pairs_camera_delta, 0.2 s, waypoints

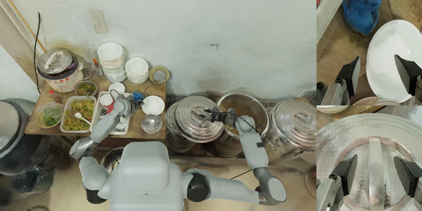R 304 52 1260, -59 -17 79, 68 -63 38, 52. L -122 4 1325, 29 0 96, 77 -59 -23, 46. Camera 1246, 3 -50 -87

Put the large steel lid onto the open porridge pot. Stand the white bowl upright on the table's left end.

R: position x=+1 y=+0 z=+0 rotation rx=+0.3 ry=+0.1 rz=+0.8 grip=-1 | L: position x=+0 y=+2 z=+1 rotation rx=-0.2 ry=-0.2 rz=-0.2 grip=-1
